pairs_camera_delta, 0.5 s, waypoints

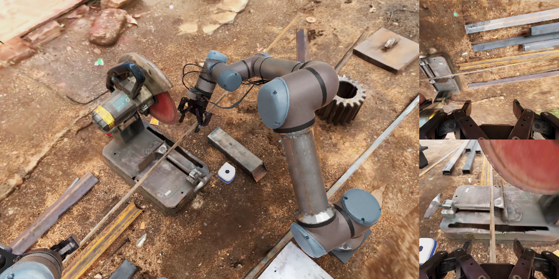R -87 -53 1403, -38 84 38, -79 -51 35, 78. L -341 249 712, -35 16 92, -74 56 -37, 78. Camera 1277, 0 -56 -83

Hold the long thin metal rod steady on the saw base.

R: position x=-8 y=+18 z=+8 rotation rx=-0.1 ry=-0.3 rz=+0.1 grip=-43 | L: grip=-71
